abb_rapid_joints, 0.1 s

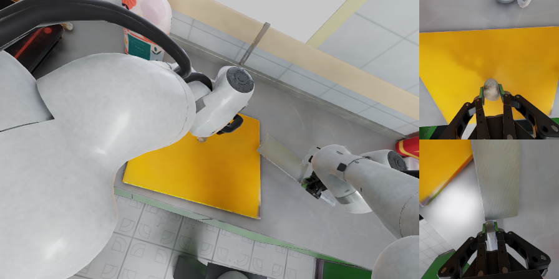R joints 27 10 -47 -147 17 153 -105, 412 -476 67, 0 0 -100, 95 -33 0, 24. L joints -38 24 1 -119 -1 143 -42, 468 -57 70, 0 -1 -100, 11 -99 1, 42. Camera 137 58 848, 37 -17 -91, 24 -93 27
T_ROB_R: MoveAbsJ [26.6,9.9,-47.4,-147.0,16.7,152.6,-104.9], vmax, fine, tool0;
T_ROB_R: g_MoveTo 23.6;
T_ROB_L: MoveAbsJ [-38.3,23.7,1.1,-119.5,-0.8,143.4,-41.6], vmax, fine, tool0;
T_ROB_L: g_MoveTo 41.5;

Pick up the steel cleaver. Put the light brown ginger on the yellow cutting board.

T_ROB_R: g_MoveTo 0.1;
T_ROB_L: MoveAbsJ [-40.9,26.4,0.8,-115.0,-0.4,141.6,-46.7], vmax, fine, tool0;
T_ROB_L: g_MoveTo 1.3;
